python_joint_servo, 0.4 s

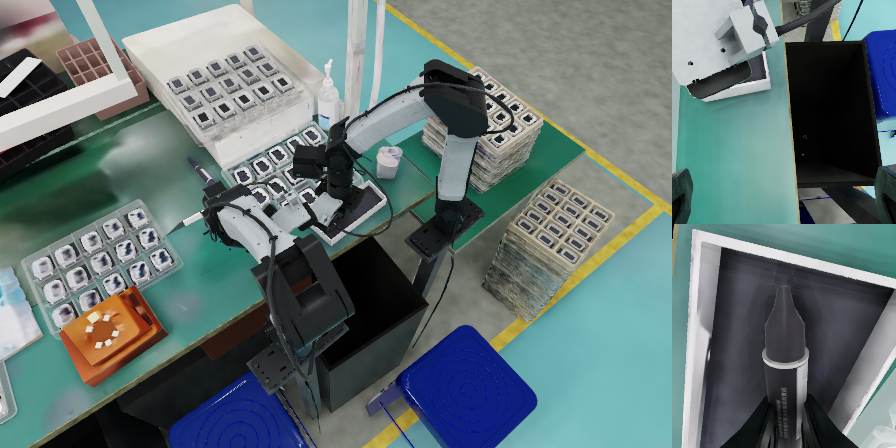R joints 43 96 53 -47 0 -65, 195 -49 29, 0 0 -100, 95 31 0, 17. L joints -5 67 43 -68 37 94, 146 115 119, -9 -60 -79, -99 14 0, 97. Camera -261 352 912, 41 -35 -84, -65 -76 0
right.servo_j([0.749, 1.669, 0.921, -0.825, 0.004, -1.136])
right.gripper.move(0.017)
left.servo_j([-0.086, 1.174, 0.746, -1.190, 0.653, 1.641])
left.gripper.move(0.097)

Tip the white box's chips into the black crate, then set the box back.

right.servo_j([0.749, 1.675, 0.914, -0.824, 0.005, -1.141])
right.gripper.move(0.030)
left.gripper.move(0.098)
